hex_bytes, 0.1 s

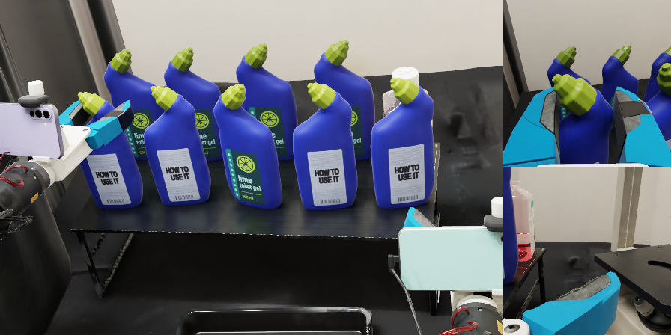R 201 647 757, 25 0 97, 97 3 -25, 141. L -316 534 990, 39 4 92, 92 0 -39, 65. Camera 883, -9 57 82, 99 16 0

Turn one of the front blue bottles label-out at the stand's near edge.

8008008008008008000008027FA7FE800800800D43
